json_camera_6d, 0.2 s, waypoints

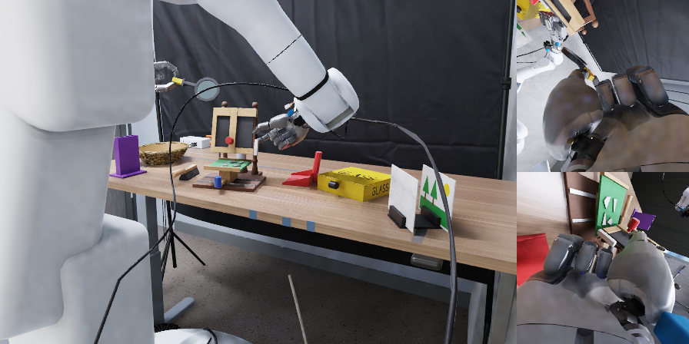R -4 -111 1242, -92 38 1, -19 -45 -87, 42, tips -49 -140 237, -46 -189 236, -20 -146 137, 1 -147 132, 19 -153 122. L -260 -287 1224, 95 27 16, 25 -95 17, 12, tips -30 159 229, -31 179 230, -8 146 136, 12 148 131, 31 154 121. Camera 336, 1 -97 -23
{"right": {"position": [-0.004, -0.111, 1.242], "rotation": [0.330, 0.806, -0.490, -0.193, -0.451, -0.871], "gripper": 0.042, "thumb": [-0.049, -0.140, 0.237], "index": [-0.046, -0.189, 0.236], "middle": [-0.020, -0.146, 0.137], "ring": [0.001, -0.147, 0.132], "little": [0.019, -0.153, 0.122]}, "left": {"position": [-0.260, -0.287, 1.224], "rotation": [-0.197, 0.125, 0.972, 0.247, -0.953, 0.173], "gripper": 0.012, "thumb": [-0.030, 0.159, 0.229], "index": [-0.031, 0.179, 0.230], "middle": [-0.008, 0.146, 0.136], "ring": [0.012, 0.148, 0.131], "little": [0.031, 0.154, 0.121]}}

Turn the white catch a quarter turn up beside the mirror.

{"right": {"position": [-0.008, -0.105, 1.226], "rotation": [0.331, 0.803, -0.495, -0.197, -0.455, -0.869], "gripper": 0.045, "thumb": [-0.049, -0.140, 0.237], "index": [-0.046, -0.188, 0.236], "middle": [-0.020, -0.146, 0.137], "ring": [0.001, -0.147, 0.132], "little": [0.019, -0.153, 0.122]}, "left": {"position": [-0.260, -0.287, 1.224], "rotation": [-0.198, 0.124, 0.972, 0.248, -0.953, 0.172], "gripper": 0.000, "thumb": [-0.030, 0.159, 0.229], "index": [-0.030, 0.179, 0.230], "middle": [-0.008, 0.146, 0.136], "ring": [0.012, 0.148, 0.131], "little": [0.031, 0.154, 0.121]}}
